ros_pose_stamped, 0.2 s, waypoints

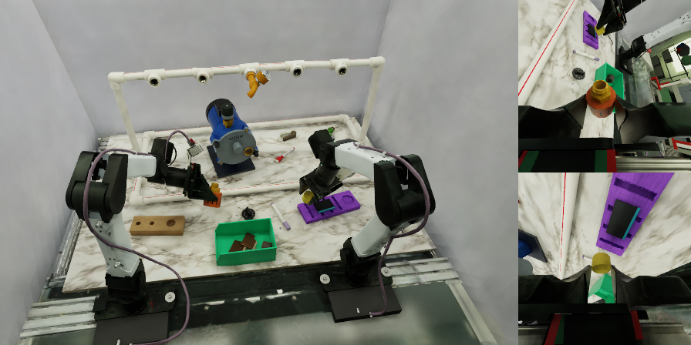R 254 -226 99, 31 1 -95, -84 -46 -28, 37. L 260 80 140, -11 -96 -25, -75 -8 66, 52. Camera -425 22 886, 71 -9 -70, -12 -99 0
right_pose: {position: {x: 0.2542, y: -0.2256, z: 0.0995}, orientation: {x: -0.843, y: 0.514, z: -0.134, w: 0.087}}
right_gripper: {position: 0.0366}
left_pose: {position: {x: 0.2600, y: 0.0795, z: 0.1402}, orientation: {x: 0.704, y: -0.358, z: 0.214, w: 0.575}}
left_gripper: {position: 0.0518}

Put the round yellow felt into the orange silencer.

right_pose: {position: {x: 0.2676, y: -0.1957, z: 0.1083}, orientation: {x: -0.817, y: 0.519, z: -0.212, w: 0.134}}
right_gripper: {position: 0.0000}
left_pose: {position: {x: 0.2714, y: 0.0859, z: 0.1423}, orientation: {x: 0.725, y: -0.303, z: 0.177, w: 0.593}}
left_gripper: {position: 0.0106}
